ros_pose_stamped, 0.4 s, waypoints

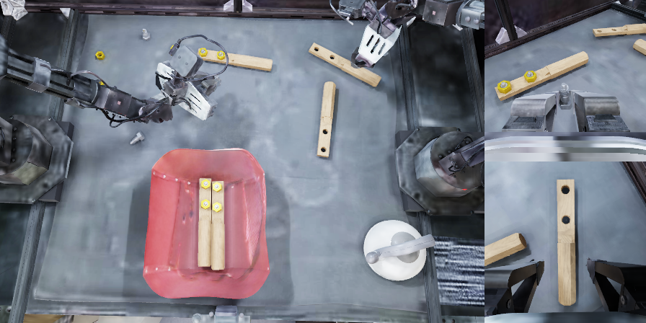R 264 -289 75, 12 22 -97, 86 -52 -1, 48. L 188 47 77, 64 -60 -48, -67 -74 3, 9. Camera -246 -27 831, 30 1 -95, 3 -100 0
right_pose: {position: {x: 0.2644, y: -0.2893, z: 0.0747}, orientation: {x: -0.864, y: -0.488, z: -0.109, w: 0.065}}
right_gripper: {position: 0.0480}
left_pose: {position: {x: 0.1876, y: 0.0468, z: 0.0765}, orientation: {x: 0.806, y: -0.302, z: 0.471, w: 0.196}}
left_gripper: {position: 0.0089}

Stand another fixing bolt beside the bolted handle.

right_pose: {position: {x: 0.2643, y: -0.2893, z: 0.0749}, orientation: {x: -0.864, y: -0.488, z: -0.109, w: 0.065}}
right_gripper: {position: 0.0476}
left_pose: {position: {x: 0.1993, y: 0.0371, z: 0.0293}, orientation: {x: 0.728, y: -0.366, z: 0.518, w: 0.260}}
left_gripper: {position: 0.0000}
